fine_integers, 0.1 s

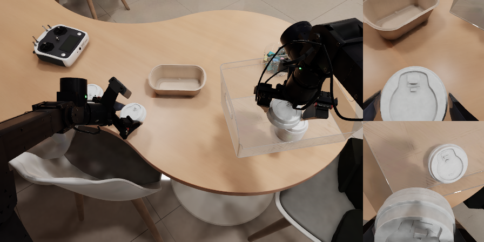R 385 -218 161, 12 2 -99, -23 -97 -5, 82. L 458 182 64, 43 -63 -65, -77 -63 10, 82. Camera 2 2 699, 56 4 -83, 1 -100 -5
38457,-21804,16115,-30803,3682,-1836,8164,45768,18184,6382,22987,-10176,9888,8196

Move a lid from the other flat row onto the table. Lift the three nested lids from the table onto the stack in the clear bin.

40026,-24561,14141,-30953,3970,-1123,6602,44053,15845,5834,23365,-10532,9844,6630
